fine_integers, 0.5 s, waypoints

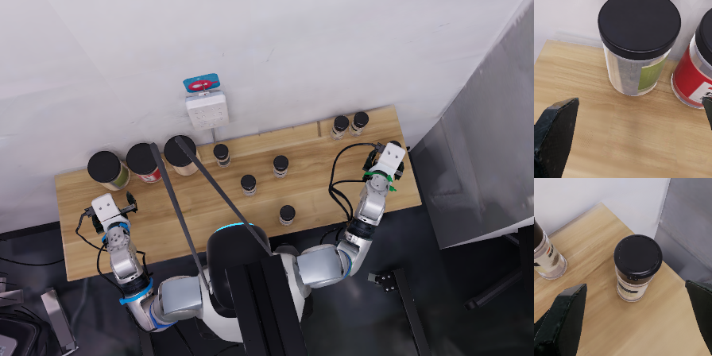R 251 -411 133, 60 -50 -62, -64 -77 0, 62. L 281 308 154, 81 16 -57, 19 -98 0, 79. Camera -51 -25 1507, 22 -5 -97, -21 -98 0
25130,-41076,13325,24325,-8745,11805,6207,28064,30813,15433,-26944,-2603,-14137,7903

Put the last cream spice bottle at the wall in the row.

24618,-41359,13088,24333,-8862,11592,6224,28065,30802,15436,-26944,-2611,-14112,7979
